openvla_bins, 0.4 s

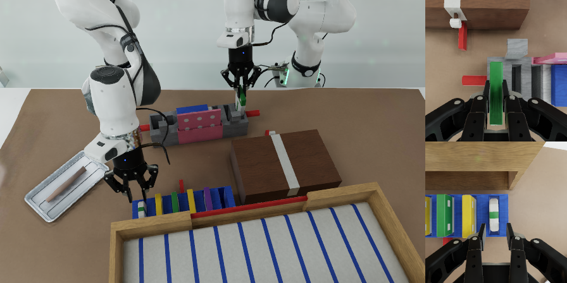R -203 148 799, 5 85 52, -99 13 -11, 35. L 97 -162 1000, 7 85 52, -98 15 -11, 17. Camera 860, 0 -60 -80

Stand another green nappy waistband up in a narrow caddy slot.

129 137 133 128 128 128 100 128 129 129 128 128 128 0
